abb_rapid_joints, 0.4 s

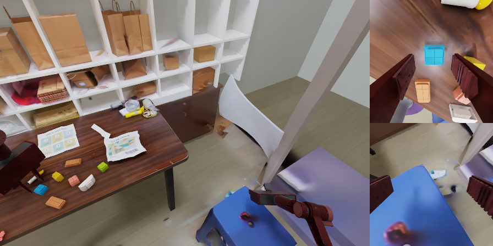R joints 118 -78 -86 -78 18 52 -7, 610 -390 -154, 61 2 -79, -1 -100 -4, 92. L joints 21 37 -37 -87 -68 93 -99, 537 575 58, 0 0 -100, 96 -28 0, 44. Base. Camera 182 1 692, 75 -1 -66, -1 -100 1
T_ROB_R: MoveAbsJ [118.1,-77.6,-86.3,-77.6,17.9,52.4,-6.8], vmax, fine, tool0;
T_ROB_R: g_MoveTo 92.0;
T_ROB_L: MoveAbsJ [20.7,36.5,-36.8,-86.8,-68.4,93.5,-99.4], vmax, fine, tool0;
T_ROB_L: g_MoveTo 44.4;
Set_base [0.0,0.0,0.0];

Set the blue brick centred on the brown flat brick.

T_ROB_L: MoveAbsJ [21.1,36.8,-36.7,-86.4,-68.2,92.5,-99.1], vmax, fine, tool0;
T_ROB_L: g_MoveTo 44.6;
